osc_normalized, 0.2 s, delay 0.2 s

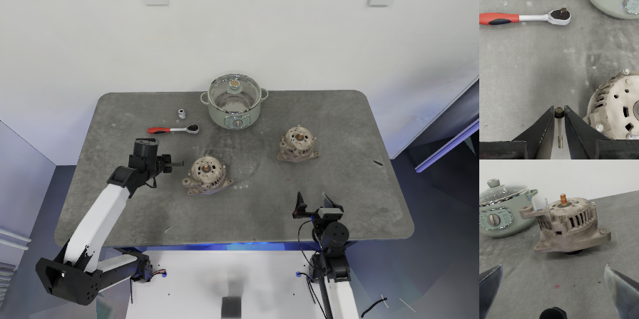R 233 -275 155, 98 13 -17, 8 -97 -25, 88. L 336 226 208, 65 -10 -75, -4 -99 10, 9. Camera -107 -16 979, 50 -1 -86, 0 -100 1

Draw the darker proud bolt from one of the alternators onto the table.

[0.000, 0.000, 0.000, 0.000, 0.000, 0.000, -1.00, 0.015, 0.094, -0.174, -0.004, 0.092, -0.008, 1.00]
